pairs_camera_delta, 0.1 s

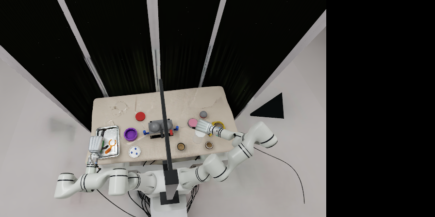R 269 156 1250, 2 50 86, -91 -35 23, 95, tips -22 67 141, -32 147 150, -43 76 115, -55 77 96, -72 81 90. L -385 201 1203, 48 -20 86, -3 -98 -20, 106, tips 16 61 144, 26 153 152, 28 82 89, 43 83 79, 60 85 70. Camera 1340, -2 -51 -86

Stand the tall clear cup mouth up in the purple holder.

R: position x=+0 y=+0 z=+0 rotation rx=+0.0 ry=+0.1 rz=+0.2 grip=-1
